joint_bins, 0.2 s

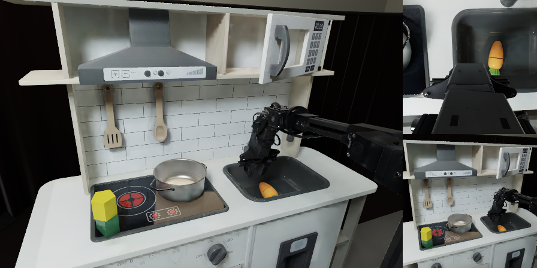R joints -9 -2 12 0 62 -5, 328 -56 53, 30 -4 -95, -9 -100 2, 25. Camera -104 287 356, 84 -39 -37, -41 -91 3

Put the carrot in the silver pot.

106 134 129 132 120 113 254
